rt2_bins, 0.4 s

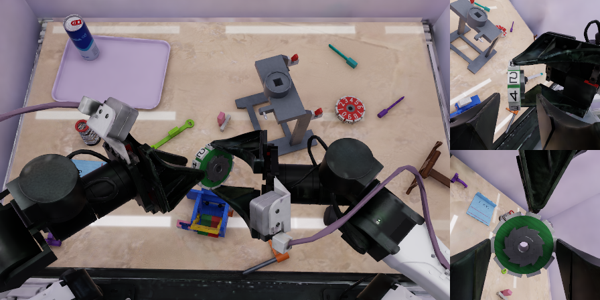R 192 15 345, 4 100 -5, 67 2 74, 75. L 187 62 378, 62 -74 -24, -57 -64 51, 43. Camera 1 -10 907, 37 3 -93, 2 -100 -2

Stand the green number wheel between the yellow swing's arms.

0 128 128 128 128 128 128 153 129 127 127 129 129 126 132
